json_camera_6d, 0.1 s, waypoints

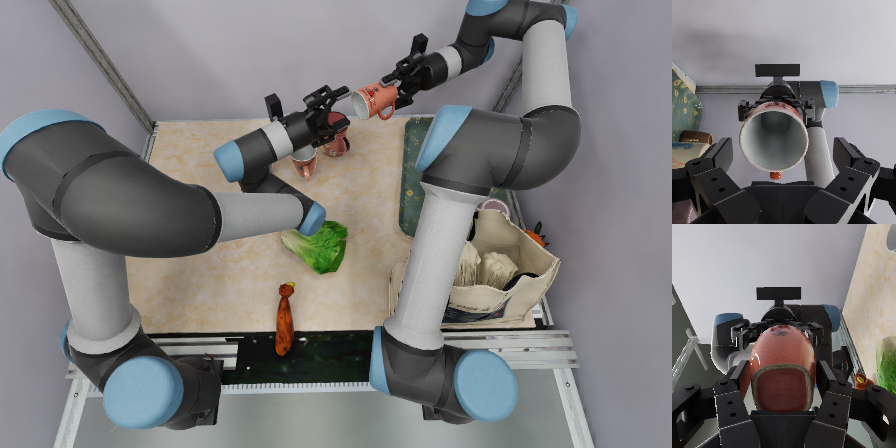R 112 -301 794, -85 47 -22, 1 44 90, 55. L 24 -259 763, 85 -48 22, -1 -43 -90, 85. Camera 909, -1 -44 -90
{"right": {"position": [0.112, -0.301, 0.794], "rotation": [-0.520, -0.764, 0.381, 0.011, 0.441, 0.898], "gripper": 0.055}, "left": {"position": [0.024, -0.259, 0.763], "rotation": [-0.528, -0.764, 0.370, -0.006, -0.432, -0.902], "gripper": 0.085}}

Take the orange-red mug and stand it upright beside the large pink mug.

{"right": {"position": [0.110, -0.301, 0.792], "rotation": [-0.523, -0.763, 0.380, 0.006, 0.442, 0.897], "gripper": 0.015}, "left": {"position": [0.025, -0.254, 0.769], "rotation": [-0.524, -0.763, 0.378, -0.010, -0.439, -0.899], "gripper": 0.084}}
